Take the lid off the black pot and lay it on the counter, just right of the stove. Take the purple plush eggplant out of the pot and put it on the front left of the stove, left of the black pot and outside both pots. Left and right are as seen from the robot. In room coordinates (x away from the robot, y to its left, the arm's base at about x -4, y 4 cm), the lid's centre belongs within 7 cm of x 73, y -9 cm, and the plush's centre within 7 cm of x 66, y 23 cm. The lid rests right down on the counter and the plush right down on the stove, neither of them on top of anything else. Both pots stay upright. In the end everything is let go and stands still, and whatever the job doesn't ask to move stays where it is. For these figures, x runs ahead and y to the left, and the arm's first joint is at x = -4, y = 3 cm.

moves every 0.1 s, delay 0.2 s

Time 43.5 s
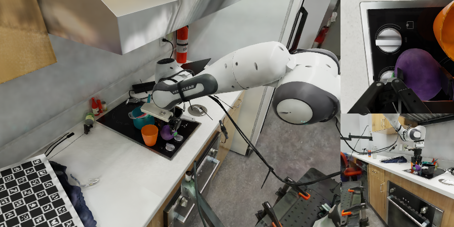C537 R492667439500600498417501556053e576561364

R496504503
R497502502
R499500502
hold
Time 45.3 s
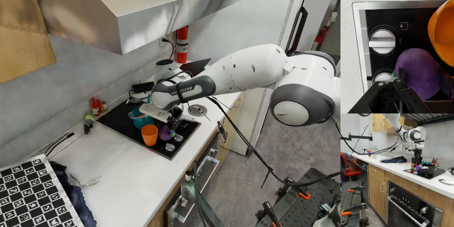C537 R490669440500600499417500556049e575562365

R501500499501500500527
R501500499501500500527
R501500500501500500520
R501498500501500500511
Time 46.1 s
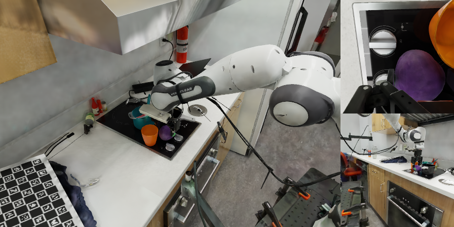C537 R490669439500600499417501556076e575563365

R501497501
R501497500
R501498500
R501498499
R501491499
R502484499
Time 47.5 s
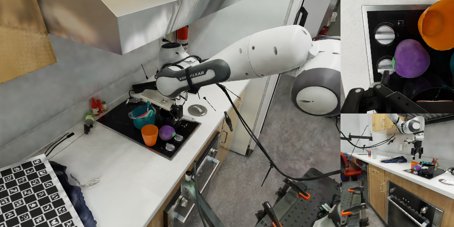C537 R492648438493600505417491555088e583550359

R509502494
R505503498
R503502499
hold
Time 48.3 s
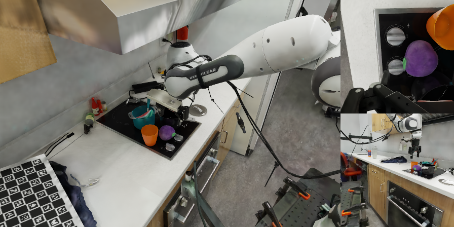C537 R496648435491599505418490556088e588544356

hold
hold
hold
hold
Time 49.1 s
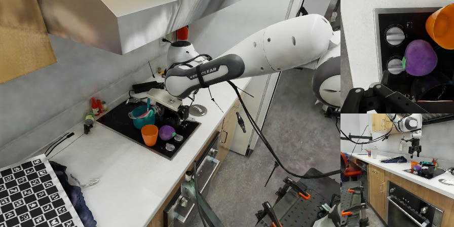C537 R496647435491599505418489556088e588544356

hold
hold
hold
hold
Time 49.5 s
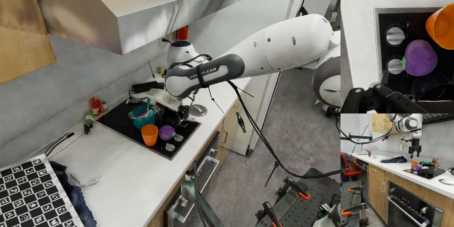C537 R496647435491599505417489555088e588544356

hold
hold
hold
hold
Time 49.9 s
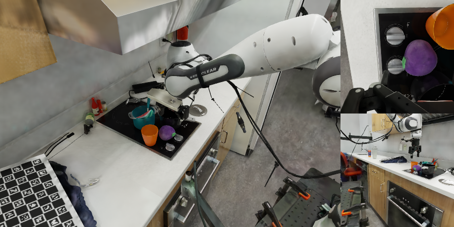C537 R496647435491599505417489555088e588544356

done
